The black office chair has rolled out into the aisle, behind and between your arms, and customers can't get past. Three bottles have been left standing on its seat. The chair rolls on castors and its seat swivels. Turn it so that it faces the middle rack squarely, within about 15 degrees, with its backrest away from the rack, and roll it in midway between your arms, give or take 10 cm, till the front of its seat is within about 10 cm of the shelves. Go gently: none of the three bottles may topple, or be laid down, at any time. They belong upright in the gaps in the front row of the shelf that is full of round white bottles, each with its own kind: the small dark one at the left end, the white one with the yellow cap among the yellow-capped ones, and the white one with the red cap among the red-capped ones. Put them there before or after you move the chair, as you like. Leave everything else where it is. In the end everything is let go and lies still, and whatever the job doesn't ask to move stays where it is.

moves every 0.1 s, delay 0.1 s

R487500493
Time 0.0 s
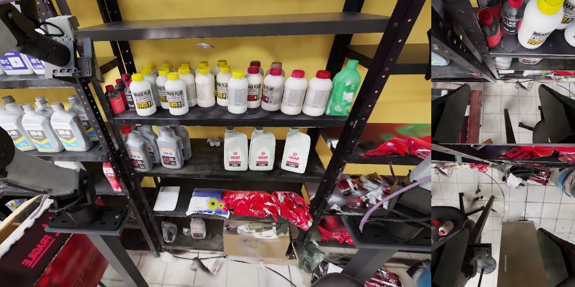C537 R654548379501588547600503494087 L403547397507553585600498493087

R473499486
R469497483501500499500
R463493480504501497500
R463495478504502497500
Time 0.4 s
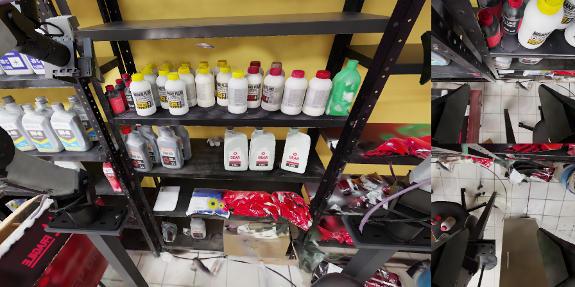C537 R646549374500588547600502495087 L403547397507553585600498493087

R468499481503502498500
R467503487502499499500
R465508492502497499500
R463512493501495500500
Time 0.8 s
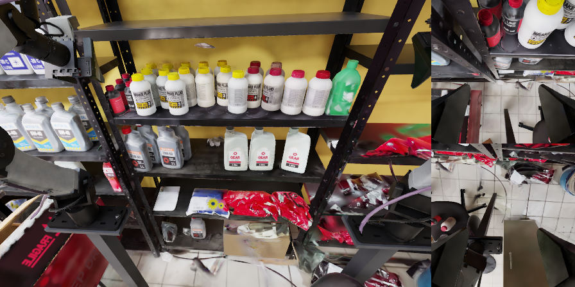C537 R634551369500588547600501499087 L403547397507553585600498493087

R461511496502492500500
R461510499502490499500
R465510501502490500500
R465511502501488500500
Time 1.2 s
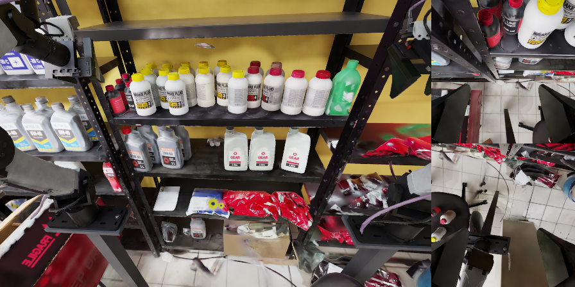C537 R621555367493588547599501513087 L403547397507553585600498493087

R464511502501487500500
R468509502501488500500
R467509501501487500500
R465510500501486499500
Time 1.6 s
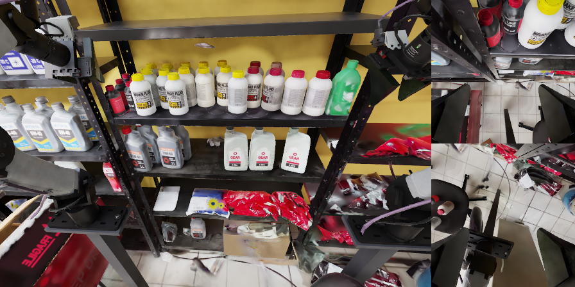C537 R610559368486589544596501529087 L403547397507553585600498493087

R468509499501487500500
R467508497501487500500
R466508496501486500500
R468507496501487500500
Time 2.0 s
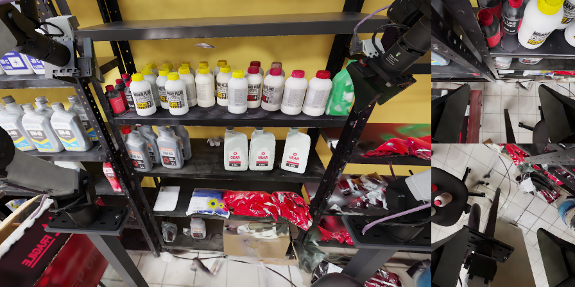C537 R598563367478590539588501547087 L403547397507553585600498493087

R468509494500486500500
R467510493500486499500
R470510492500487500500
R469511490500487499500
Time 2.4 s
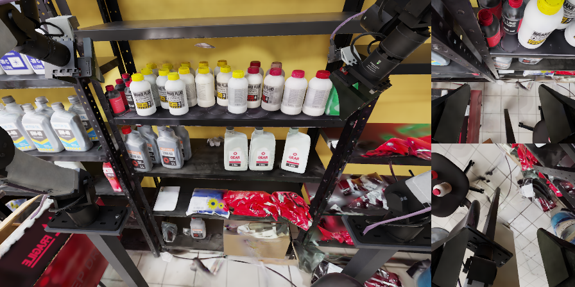C537 R587566364472590533577501564087 L403547397507553585600498493087

R467513489499486499500
R469512489499487499500
R469514487499487499500
R469516485498487498500
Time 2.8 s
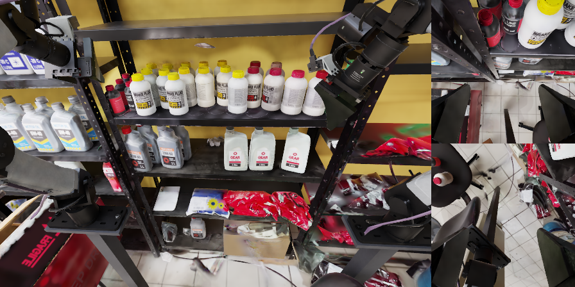C537 R577569360468591528565500576087 L403547397507553585600498493087

R470516485498487498500
R471517483498487498500
R471518481499487498500
R473517481499487497500
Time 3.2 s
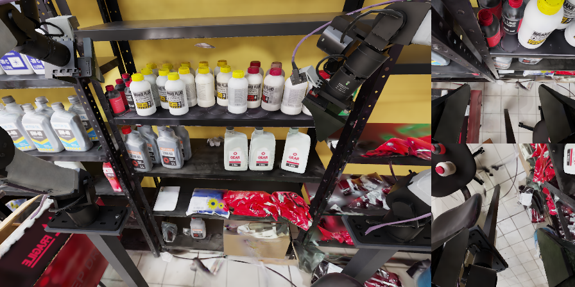C537 R567574354466592519550500587087 L403547397507553585600498493087

R473518479499487497500
R474519477499487497500
R476518476499487497500
R478519474499487496500
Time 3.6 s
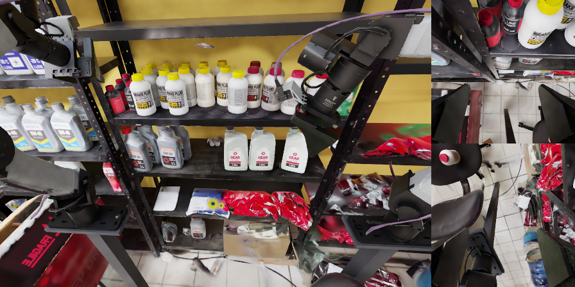C537 R558579345465593512533500595087 L403547397507553585600498493087

R478520472500487496500
R481520471500487496500
R483520469500487496500
R484520469500487496500
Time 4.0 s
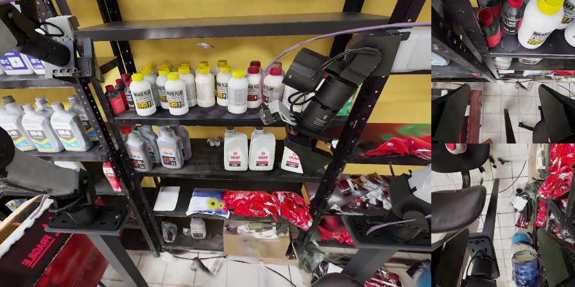C537 R552585336467594506515499599087 L403547397507553585600498493087

R485520469500488496500
R488522467500487495500
R490522466501487495500
R492522466501487496500
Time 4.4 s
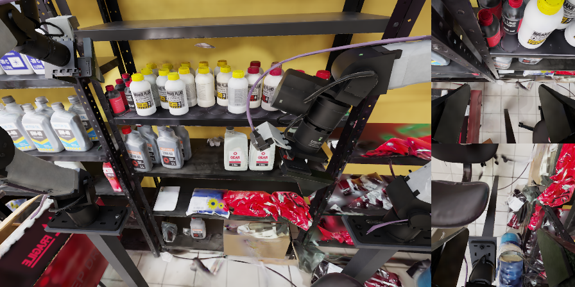C537 R547591324471596500497499600087 L403547397507553585600498493087

R495522465502487496500
R498523464502487496500
R499522465502488496500
R502523465503488495500
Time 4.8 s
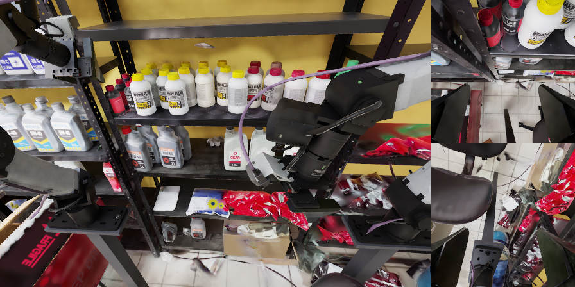C537 R545597311474597496478498598087 L403547397507553585600498493087

R504523465503487495500
R505523466503487496500
R509523467504487496500
R511523467504487496500
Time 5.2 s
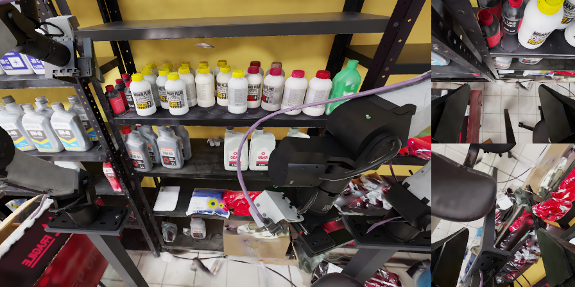C537 R547604299479598494461497592087 L403547397507553585600498493087

R512522468504488496500
R515523469504487496500
R518524470505487497500
R519523472505487497500
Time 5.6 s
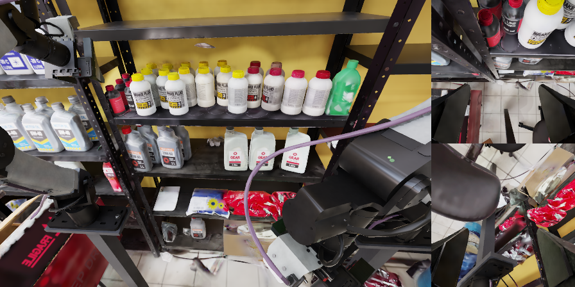C537 R551610288483598494445496583087 L403547397507553585600498493087

R521524473505487497500
R522524474505487498500
R523523477505488498500
R526523478506487498500
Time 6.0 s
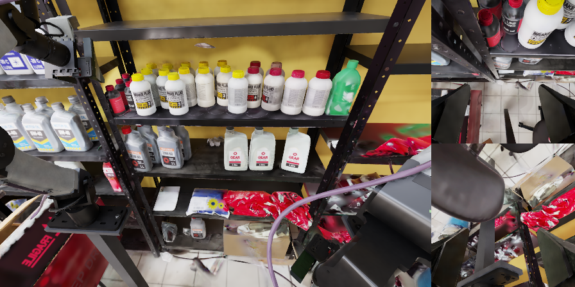C537 R558617277486599494430494571087 L403547397507553585600498493087

R527524479506486499500
R526523482506487499500
R529524485506487499500
R529524486506487499500
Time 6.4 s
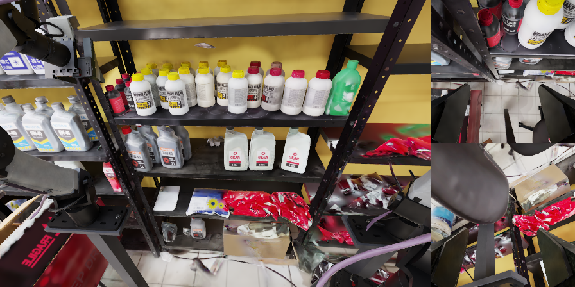C537 R566623269488599496418492557087 L403547397507553585600498493087

R528522489506488499500
R530524491505487500500
R532525492505486501500
R530523494505487501500
